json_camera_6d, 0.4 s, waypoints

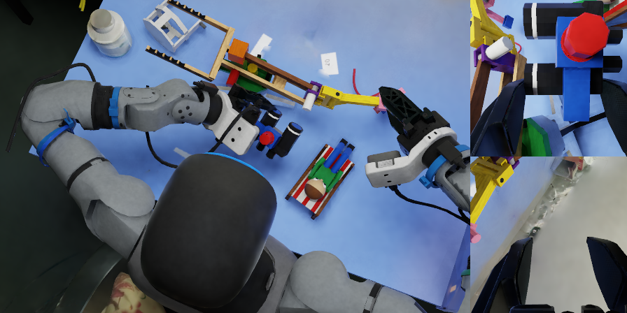R 215 -76 745, -43 -66 61, -42 -45 -79, 44. L 44 -57 885, 76 15 63, -48 79 39, 56. Camera 1008, 0 -22 -98
{"right": {"position": [0.215, -0.076, 0.745], "rotation": [-0.799, 0.595, 0.084, -0.421, -0.454, -0.786], "gripper": 0.044}, "left": {"position": [0.044, -0.057, 0.885], "rotation": [0.435, 0.600, -0.671, -0.478, 0.786, 0.392], "gripper": 0.056}}

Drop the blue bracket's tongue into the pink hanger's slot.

{"right": {"position": [0.148, -0.063, 0.744], "rotation": [-0.606, 0.787, 0.117, -0.713, -0.471, -0.519], "gripper": 0.045}, "left": {"position": [0.050, -0.080, 0.866], "rotation": [0.145, 0.815, -0.561, -0.508, 0.548, 0.665], "gripper": 0.015}}
